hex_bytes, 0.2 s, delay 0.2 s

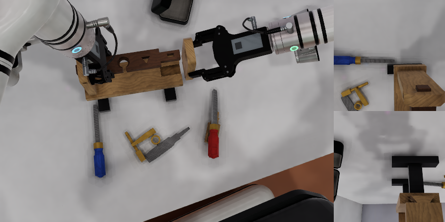R 48 786 241, -93 34 -15, 16 0 -99, 48. L -101 740 217, 18 98 2, -15 0 99, 30. Camera 923, 0 98 18, 100 0 0

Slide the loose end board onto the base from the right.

801803814800800800F52802802808800804809FFF
